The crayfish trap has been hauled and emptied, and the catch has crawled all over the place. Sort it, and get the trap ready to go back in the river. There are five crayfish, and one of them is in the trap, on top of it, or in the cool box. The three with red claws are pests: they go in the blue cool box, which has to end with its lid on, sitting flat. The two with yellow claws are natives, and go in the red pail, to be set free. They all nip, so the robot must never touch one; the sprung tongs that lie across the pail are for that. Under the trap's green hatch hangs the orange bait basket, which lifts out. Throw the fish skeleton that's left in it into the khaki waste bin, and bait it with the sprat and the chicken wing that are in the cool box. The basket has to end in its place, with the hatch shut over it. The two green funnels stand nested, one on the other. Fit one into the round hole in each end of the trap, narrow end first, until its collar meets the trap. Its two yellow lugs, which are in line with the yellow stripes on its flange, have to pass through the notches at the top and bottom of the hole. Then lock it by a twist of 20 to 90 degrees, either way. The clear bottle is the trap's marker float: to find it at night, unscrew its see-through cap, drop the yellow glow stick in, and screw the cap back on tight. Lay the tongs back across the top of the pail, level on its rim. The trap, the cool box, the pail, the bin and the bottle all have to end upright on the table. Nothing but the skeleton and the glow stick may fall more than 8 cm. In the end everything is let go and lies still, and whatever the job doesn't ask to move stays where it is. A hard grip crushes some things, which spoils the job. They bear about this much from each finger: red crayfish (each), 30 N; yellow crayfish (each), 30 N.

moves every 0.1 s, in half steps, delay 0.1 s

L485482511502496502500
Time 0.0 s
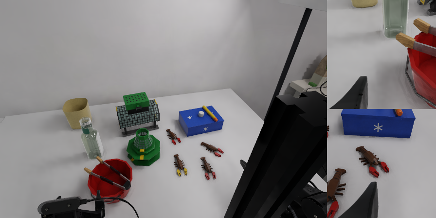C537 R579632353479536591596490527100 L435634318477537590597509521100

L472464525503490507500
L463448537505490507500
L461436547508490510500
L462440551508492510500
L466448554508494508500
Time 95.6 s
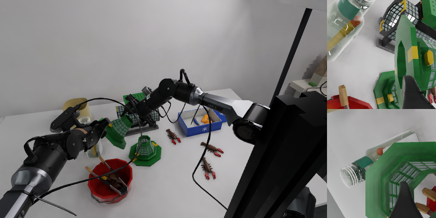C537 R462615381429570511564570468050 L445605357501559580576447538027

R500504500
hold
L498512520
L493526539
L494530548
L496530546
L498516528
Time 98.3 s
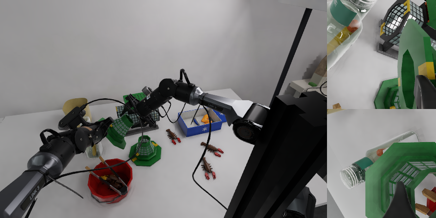C537 R463615381430570512564570468061 L444611366502559581577448537006

R514488493498500500509
R535468489
R552450487
R585438504511500496500 L484478515505494503495
R611434527522500495500 L469456530510490508495
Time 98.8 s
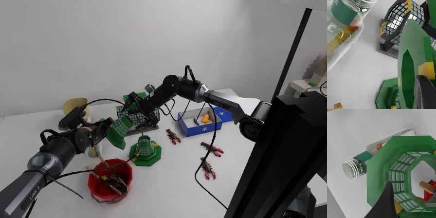C537 R467610380430570512564570469074 L444611366501559581577448537006

R634442542533500491500 L450422550520482513495
R645450548540498486500 L439396564527478518495
R653460542543498483500 L435374570535478518495
R656464537545498481500 L435362570539478519495
R658468525546498477500 L440370585535486526495
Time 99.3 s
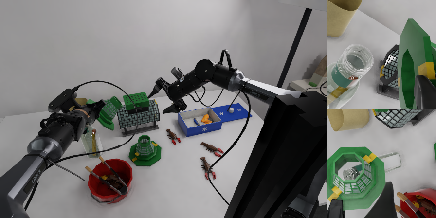C537 R494598387433570526569571485074 L434595376485546588578451539006

R660470517548498476500 L445380599528492533495
R661478505547500472500 L443448608502496537495
R662484497548500470500 L441510608478496536495
R661494484547500465500 L443580590457496529495
R659502474546498461500 L448624568442496520495
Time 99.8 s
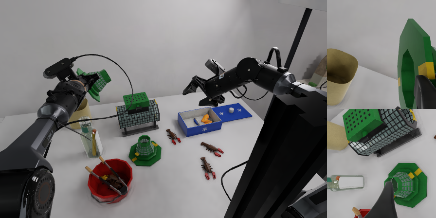C537 R527593388445569547580560506074 L423582397473535590586467539006

R656514461544498457500 L463642549438502513495
R654522454543498454500 L475646540437508509495
R646534444539500451500 L489632530444514504495
R637542438538500447500 L497618522451516501495
R617546442532500450500 L503596515459516499495
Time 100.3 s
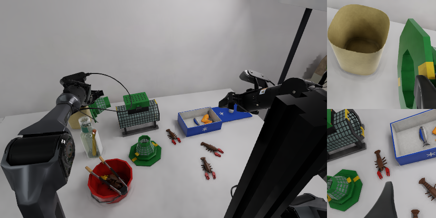C537 R558596378463566565593531521074 L417611407472566570591494542006

R600546446527500453500 L506580510466516499495
R574538461518500463500 L522560511474514496495
R556532469515500470500 L538548513479510495495
R532518485510500482500 L552526516487506495495
R517508496506502491500 L564510518493504496495
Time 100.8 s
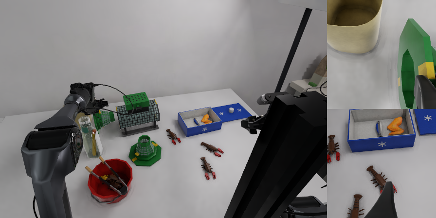C537 R575604368480563575597502524074 L419626410479580557594501534006

R508500502 L564500516
R505500503 L558496515
R506502501 L533496507
R506502501 L516498502
R504502501 L505498497
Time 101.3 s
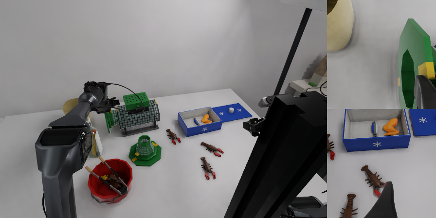C537 R576604367481562576597500524074 L430627414482581556595499532006

L501498496
L501498496
L503498497
L502498498
L502496498
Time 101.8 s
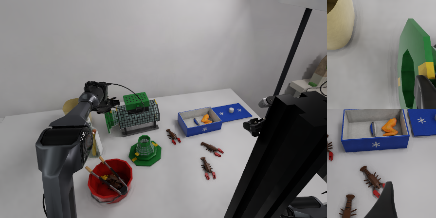C537 R576604367482561577597499523074 L430627413481581555595500533006

hold
hold
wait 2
L514506503
L525510506
L526510510495500497495
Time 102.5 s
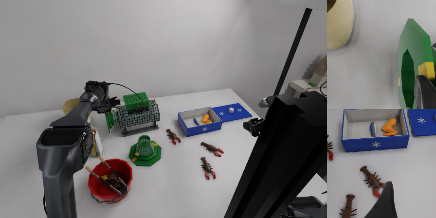C537 R576604367482561577597499523074 L431627413481581555594500533006

L521506515487500495495
L514502511489500495495
L514502503491500496495
L517506496510502502495
L519508488525502506495
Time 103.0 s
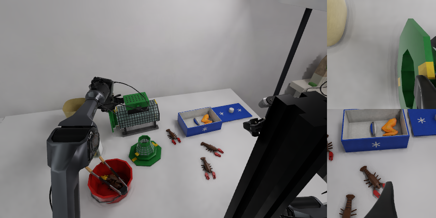C537 R576604367482561577597499523074 L434628416481584551594501533006

L516506491523502505495
L512498501516502503495
L508496510493502496495
L507494516478500489495
L506496511479502491495
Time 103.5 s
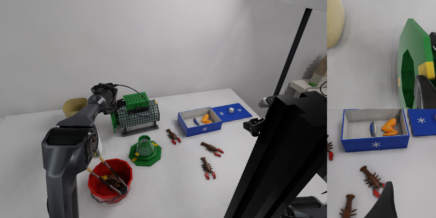C537 R576604367482561577597499523074 L436628415479580556594502534006

L507500506490502492495
L507504495510502500495
L508506490525500506495
L510504492521500505495
L511500498514500503495
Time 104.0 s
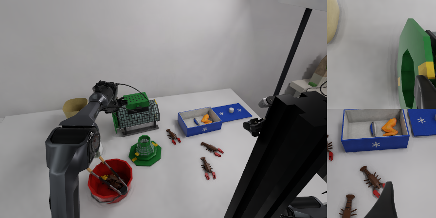C537 R576604367482561577597499523074 L438629415480580556594500533006

L507496506497500497495
L506496511483500492495
L507498508487502495495
L508500502497502497495
L508500500
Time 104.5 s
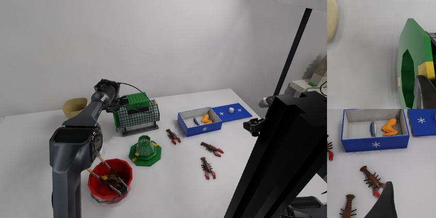C537 R576604367482561577597499523074 L439628416480582553594502533006

L508500500
L508498502
L508498502
L508498502
L506500501
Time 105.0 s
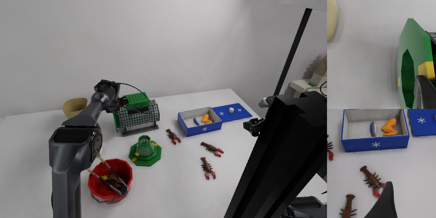C537 R576604367482561577597499523074 L439629416480582554594501533006

L506500501
L506498501
L506498501
L504498501
L504498501
L504500501
L504500501
L504500501
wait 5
L505500497504500501509
L508502493508500502500
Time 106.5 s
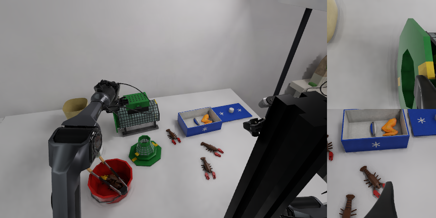C537 R576604367482561577597499523074 L439629416480581554594501533006

L508504490510500502500
L509506488509500504500
L510510484511500505500
L510512482513502507500
L507518477515502507500
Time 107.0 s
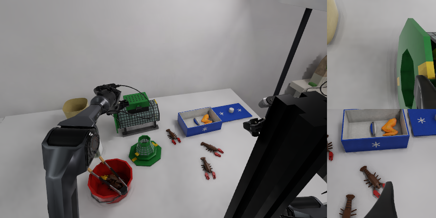C537 R576604367482561577597499523074 L439629414479576561594499534006

L504522472517502508500
L503528470516500510500
L500530471518500510500
L500536473516500512500
L500540473516500512500
